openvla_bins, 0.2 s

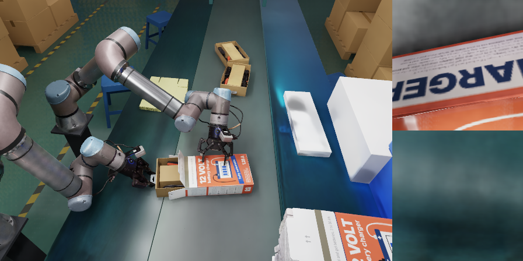R -189 211 1116, 66 50 56, -6 -71 70, 50. L 75 144 1111, -11 99 10, 98 13 -12, 87. Camera 961, 0 -70 -71

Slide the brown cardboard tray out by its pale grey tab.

118 128 128 128 128 128 27 128 128 128 128 128 128 255
